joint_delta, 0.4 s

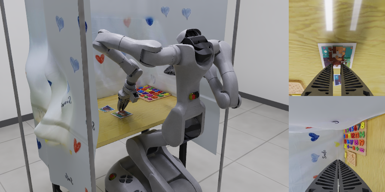R joints -129 18 10 -168 97 -19 -55, 427 -255 257, 93 -1 -37, -37 3 -93, 0. L joints -23 29 138 -123 28 19 -53, 511 79 37, 46 1 -89, -3 100 0, 22. Camera -1018 1156 810, 72 -60 -34, -64 -77 0

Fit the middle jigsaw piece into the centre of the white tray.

L517491503511502516502513
